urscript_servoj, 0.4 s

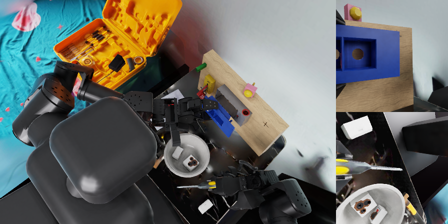R joints -46 -56 76 -96 -5 -30 69, 299 -141 72, -38 50 -78, 56 79 24, 22. L joints -24 49 -68 -114 -46 21 11, 478 32 164, 76 -65 0, 1 2 -100, 80. Camera 33 -205 1086, 30 34 -89, 75 -66 0
servoj([-0.8053, -0.9771, 1.3274, -1.6820, -0.0943, -0.5241, 1.2129]) # right
rq_move(201) # right
servoj([-0.4164, 0.8615, -1.1893, -1.9929, -0.7987, 0.3728, 0.1893]) # left
rq_move(60) # left

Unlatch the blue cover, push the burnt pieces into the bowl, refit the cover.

servoj([-0.7743, -0.9241, 1.3466, -1.5874, -0.0609, -0.5637, 1.1923]) # right
rq_move(255) # right
servoj([-0.4313, 0.8399, -1.1747, -1.9581, -0.7637, 0.3523, 0.1948]) # left
rq_move(160) # left
